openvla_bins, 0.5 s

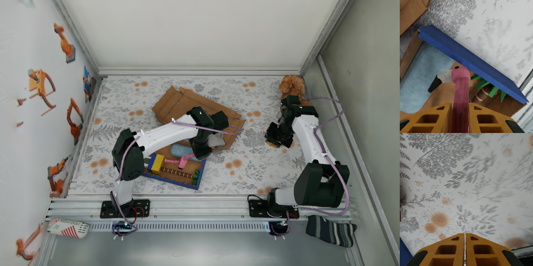R 294 41 906, -15 42 90, 85 52 -9, 0. L 2 85 895, -1 52 85, 35 80 -48, 13. Camera 946, 0 -50 -87

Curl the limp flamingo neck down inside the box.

128 128 128 128 128 128 0 123 124 133 126 92 68 26
